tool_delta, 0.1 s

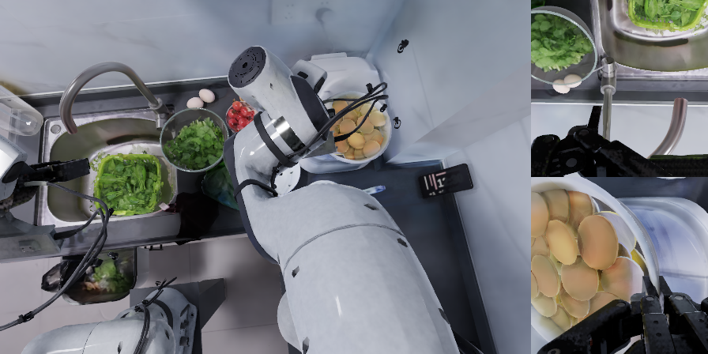R 130 671 282, 46 89 7, -88 46 -6, 6. L -383 528 151, -3 90 44, -99 3 -12, 88. Camera 913, 0 97 24, 100 0 0

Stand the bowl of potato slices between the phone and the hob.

R508489478501500500494
